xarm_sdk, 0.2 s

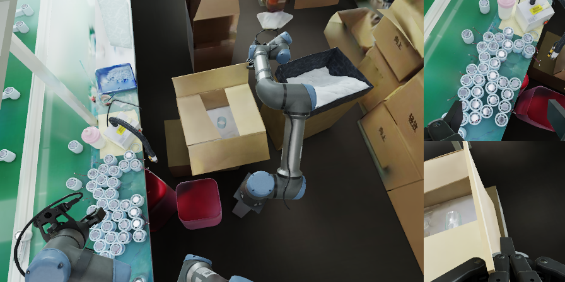R 452 -926 70, 52 51 -68, 54 -82 -21, 0. L 409 200 549, 45 -19 -87, -38 -93 0, 87. Camera 40 39 1359, 21 -32 -92, -83 -56 0
right.set_servo_cartesian([452.3, -926.0, 70.5, -163.2, -44.7, 21.3])
right.set_gripper_position(1)
left.set_servo_cartesian([408.6, 200.2, 548.9, 179.7, -29.1, -22.0])
left.set_gripper_position(846)

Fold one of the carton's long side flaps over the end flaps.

right.set_servo_cartesian([407.7, -880.9, 79.6, -159.3, -43.5, 19.1])
left.set_servo_cartesian([408.4, 200.3, 549.1, 179.7, -29.2, -22.0])
left.set_gripper_position(847)
